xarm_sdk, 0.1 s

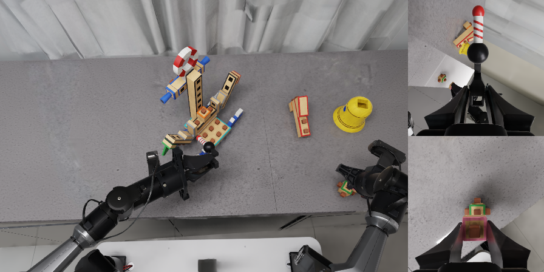R 199 -422 100, 25 -16 -95, -59 -80 -2, 31. L 238 -12 211, 49 -84 -22, 47 4 88, 20. Camera -6 -8 888, 42 1 -91, -2 -100 -2
right.set_servo_cartesian([199.2, -422.2, 99.5, -178.8, -17.3, -36.7])
right.set_gripper_position(263)
left.set_servo_cartesian([237.7, -12.1, 211.0, 104.1, 24.9, 36.1])
left.set_gripper_position(171)

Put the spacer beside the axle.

right.set_servo_cartesian([195.8, -422.5, 88.8, -179.4, -15.1, -37.0])
right.set_gripper_position(0)
left.set_servo_cartesian([237.7, -12.1, 211.1, 104.0, 24.9, 36.0])
left.set_gripper_position(0)
